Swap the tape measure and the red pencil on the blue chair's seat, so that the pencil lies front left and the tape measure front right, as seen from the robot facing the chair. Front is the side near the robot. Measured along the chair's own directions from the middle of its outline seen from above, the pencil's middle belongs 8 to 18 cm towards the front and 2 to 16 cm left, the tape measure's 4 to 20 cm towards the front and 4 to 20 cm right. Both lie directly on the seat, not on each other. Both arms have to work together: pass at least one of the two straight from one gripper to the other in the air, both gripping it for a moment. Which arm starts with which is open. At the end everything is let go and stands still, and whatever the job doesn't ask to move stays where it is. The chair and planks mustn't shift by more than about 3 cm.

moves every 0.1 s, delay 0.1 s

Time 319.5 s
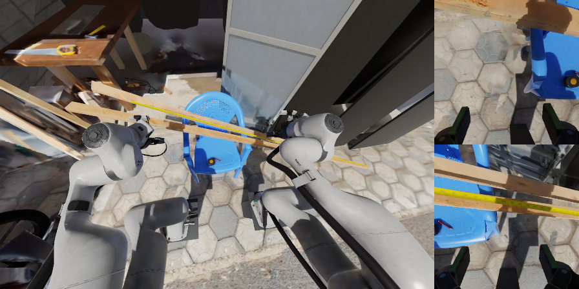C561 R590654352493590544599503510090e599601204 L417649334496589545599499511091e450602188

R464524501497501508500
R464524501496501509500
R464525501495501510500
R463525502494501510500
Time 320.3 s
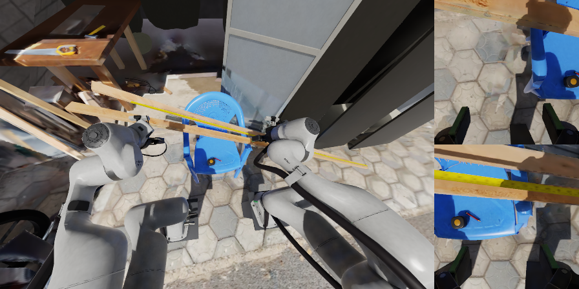C561 R570668350477591534597521510090e606595211 L417649334496589545599499511091e450602188

R465525502493501512500
R465525501492501512500
R465525501493501512500
R466525501493501512500
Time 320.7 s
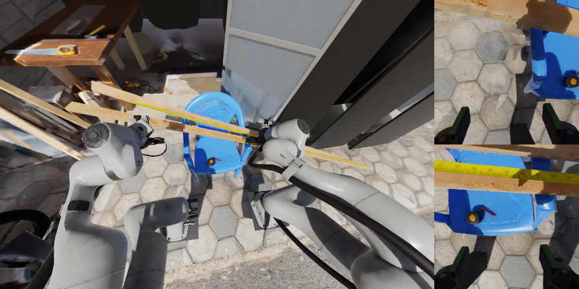C561 R560675350467590527594532509090e609590219 L417649334496589545599499511091e450602188

R466526502494501511500
R467526502494501510500
R467526502495500508500e501481543
R468526502496499507500e498481544
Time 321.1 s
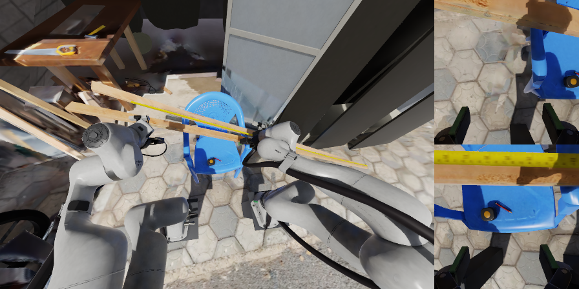C561 R550681349458588522590542505090e613585229 L417649334496589545599499511091e450602188

R469527502498499505500
R469527502498499504500
R469527502499499503500
R469528503
